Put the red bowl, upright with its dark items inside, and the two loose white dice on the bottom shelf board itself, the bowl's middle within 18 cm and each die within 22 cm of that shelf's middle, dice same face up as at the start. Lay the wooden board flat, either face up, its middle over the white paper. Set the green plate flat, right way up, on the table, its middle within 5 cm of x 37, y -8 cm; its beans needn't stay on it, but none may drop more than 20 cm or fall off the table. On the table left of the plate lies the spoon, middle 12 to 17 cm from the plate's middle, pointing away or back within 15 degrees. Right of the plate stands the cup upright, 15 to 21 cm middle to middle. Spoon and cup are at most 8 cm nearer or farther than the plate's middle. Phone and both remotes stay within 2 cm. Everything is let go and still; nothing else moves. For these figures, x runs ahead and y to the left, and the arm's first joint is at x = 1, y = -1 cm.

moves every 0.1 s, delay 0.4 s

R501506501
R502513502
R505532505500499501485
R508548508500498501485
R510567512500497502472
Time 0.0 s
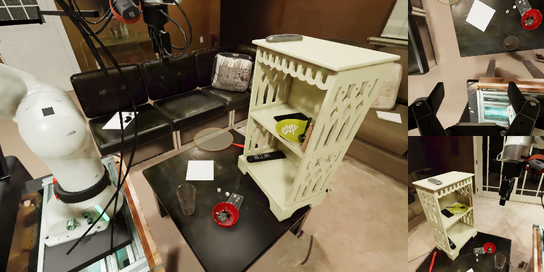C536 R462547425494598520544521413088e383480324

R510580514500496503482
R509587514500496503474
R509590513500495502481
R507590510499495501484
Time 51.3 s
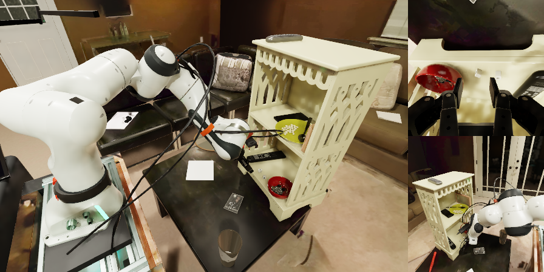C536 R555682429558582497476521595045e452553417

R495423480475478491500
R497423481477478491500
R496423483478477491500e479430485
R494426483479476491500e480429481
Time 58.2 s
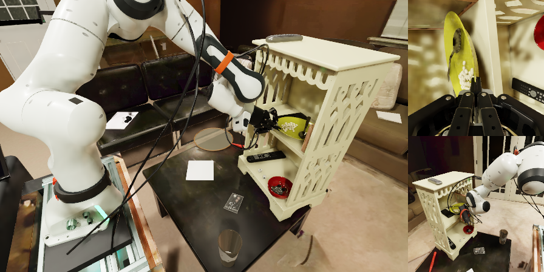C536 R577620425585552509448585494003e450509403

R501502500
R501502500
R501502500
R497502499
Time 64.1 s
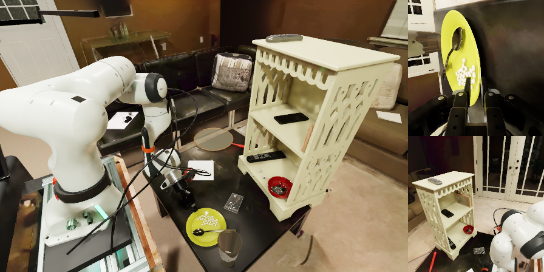C536 R483723396553555435464584541017e437570421

hold
hold
hold
hold
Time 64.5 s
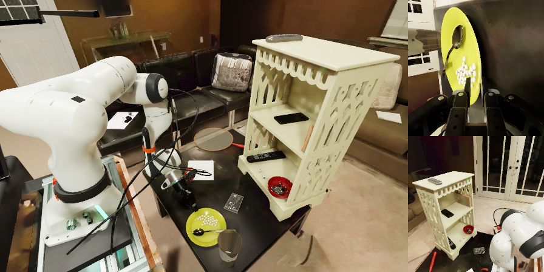C536 R484723396553555435464584541017e438570421

hold
hold
hold
R496497504
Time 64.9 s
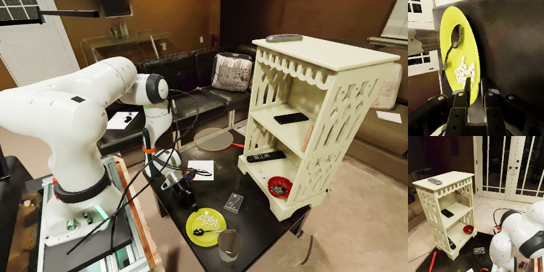C536 R484724396554554436464584541017e438570421

R492495509
R485486517
R479476524
R482461521
R486449516
R490449504501504499500
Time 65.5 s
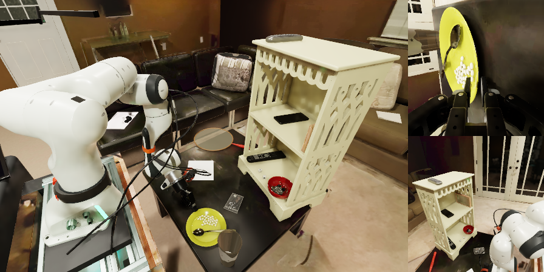C536 R483724397554555436465584542017e438570421

R492453495503509498500
R493466486507519496500
R494477481511527494500
R496486477516535492500
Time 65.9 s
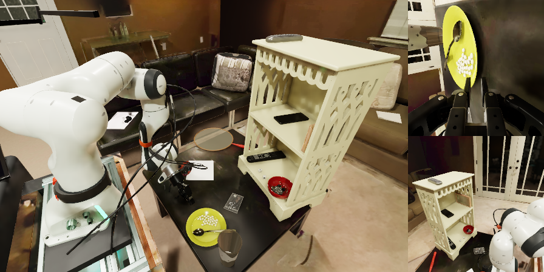C536 R479717405555555437465584542017e437565422

R497493476520541491500
R497496477522544491506
R496496479523545490506
R496495481523546489506
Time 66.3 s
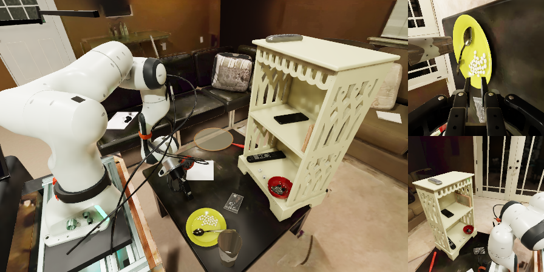C536 R479709403546556431482582555017e440555422

R496494483522547488500e536470479
R497492485520547486500
R498491486519547486500
R500490488518547485500
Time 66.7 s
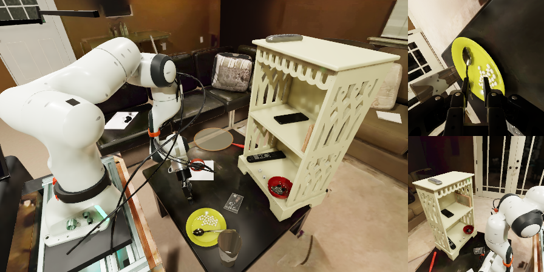C536 R480711396522567429520568570023e451551417

R502489489517548485500
R504488490515548484500
R506487491514548484500
R508486491513548483500
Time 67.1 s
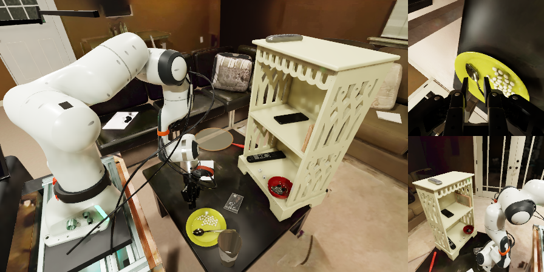C536 R480711391501577436561550562025e461547411

R509485491512549483500
R511484490511549483500
R512483489510549484500
R514482488509549484500
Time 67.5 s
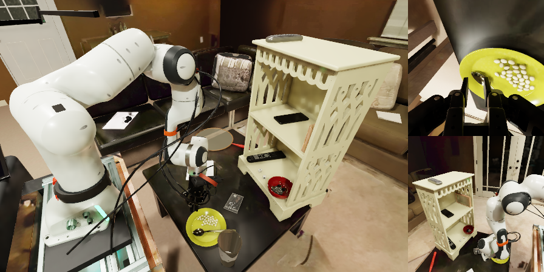C536 R482711388486585450590532529025e469543403

R515482488509549484500
R515482488508549484500
R516481487508549484500
R517480486507548484500
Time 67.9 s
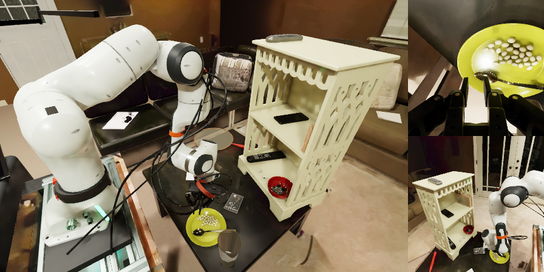C536 R485710384480591464598517490025e475540397

R519479484506548484500
R520479482505548485500
R521478481505549485500
R521479480504547486500
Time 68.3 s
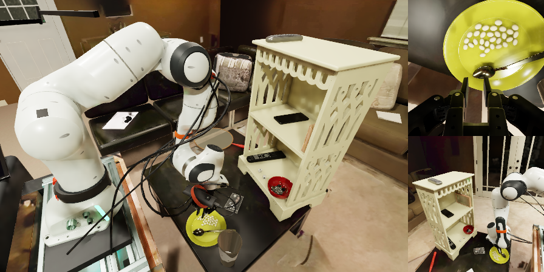C536 R490709380480596480583506445025e481537387

R520481479504545486500
R517492481503538488500
R514503483502532490500
R510518486500522492500
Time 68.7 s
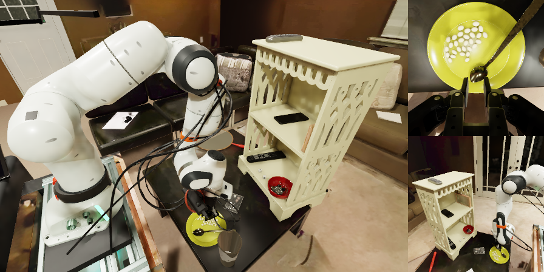C536 R496706376488599495542500409025e487536375

R507532489499515493500
R506533492499509494500
R506531493499505495500
R507520493498503495500
